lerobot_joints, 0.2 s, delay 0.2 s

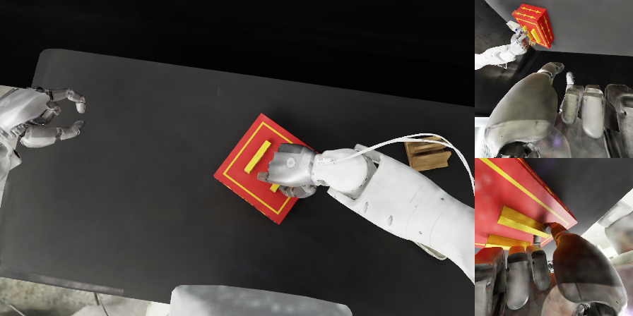R joints 99 -24 -40 80 -104 -15 22, 390 -19 97, -11 9 -99, -47 -88 -2, 12, tips -45 -84 192, -42 -103 193, -26 -77 96, -8 -80 90, 10 -87 79. L joints -3 -65 103 92 -93 23 16, 433 391 240, 18 -62 -77, 96 29 0, 16, tips -44 83 191, -43 106 191, -25 79 99, -6 81 93, 14 87 84. Camera 257 46 1030, 19 3 -98, 18 -98 0
{"right_j1.pos": 98.9, "right_j2.pos": -24.1, "right_j3.pos": -39.7, "right_j4.pos": 80.4, "right_j5.pos": -104.4, "right_j6.pos": -15.0, "right_j7.pos": 22.4, "right_grip.pos": 13, "right_thumb_x.pos": -45.0, "right_thumb_y.pos": -84.0, "right_thumb_z.pos": 192.1, "right_index_x.pos": -42.3, "right_index_y.pos": -103.1, "right_index_z.pos": 192.7, "right_middle_x.pos": -26.4, "right_middle_y.pos": -77.1, "right_middle_z.pos": 95.7, "right_ring_x.pos": -8.4, "right_ring_y.pos": -80.3, "right_ring_z.pos": 90.1, "right_little_x.pos": 9.8, "right_little_y.pos": -86.6, "right_little_z.pos": 79.1, "left_j1.pos": -3.0, "left_j2.pos": -65.3, "left_j3.pos": 103.4, "left_j4.pos": 91.8, "left_j5.pos": -93.1, "left_j6.pos": 22.7, "left_j7.pos": 16.2, "left_grip.pos": 16, "left_thumb_x.pos": -44.2, "left_thumb_y.pos": 82.9, "left_thumb_z.pos": 190.8, "left_index_x.pos": -42.8, "left_index_y.pos": 105.5, "left_index_z.pos": 190.9, "left_middle_x.pos": -24.7, "left_middle_y.pos": 79.2, "left_middle_z.pos": 98.6, "left_ring_x.pos": -5.5, "left_ring_y.pos": 81.1, "left_ring_z.pos": 93.2, "left_little_x.pos": 13.8, "left_little_y.pos": 86.8, "left_little_z.pos": 83.6}

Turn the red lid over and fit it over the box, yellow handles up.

{"right_j1.pos": 99.7, "right_j2.pos": -23.0, "right_j3.pos": -41.8, "right_j4.pos": 80.0, "right_j5.pos": -103.0, "right_j6.pos": -16.6, "right_j7.pos": 22.1, "right_grip.pos": 0, "right_thumb_x.pos": -45.1, "right_thumb_y.pos": -83.8, "right_thumb_z.pos": 192.2, "right_index_x.pos": -42.2, "right_index_y.pos": -103.0, "right_index_z.pos": 192.6, "right_middle_x.pos": -26.5, "right_middle_y.pos": -77.1, "right_middle_z.pos": 95.6, "right_ring_x.pos": -8.3, "right_ring_y.pos": -80.2, "right_ring_z.pos": 90.3, "right_little_x.pos": 9.8, "right_little_y.pos": -86.6, "right_little_z.pos": 79.1, "left_j1.pos": -3.0, "left_j2.pos": -65.3, "left_j3.pos": 103.4, "left_j4.pos": 91.8, "left_j5.pos": -93.1, "left_j6.pos": 22.7, "left_j7.pos": 16.2, "left_grip.pos": 18, "left_thumb_x.pos": -44.2, "left_thumb_y.pos": 82.9, "left_thumb_z.pos": 190.8, "left_index_x.pos": -42.7, "left_index_y.pos": 105.3, "left_index_z.pos": 190.8, "left_middle_x.pos": -24.7, "left_middle_y.pos": 79.2, "left_middle_z.pos": 98.6, "left_ring_x.pos": -5.5, "left_ring_y.pos": 81.1, "left_ring_z.pos": 93.1, "left_little_x.pos": 13.8, "left_little_y.pos": 86.8, "left_little_z.pos": 83.6}
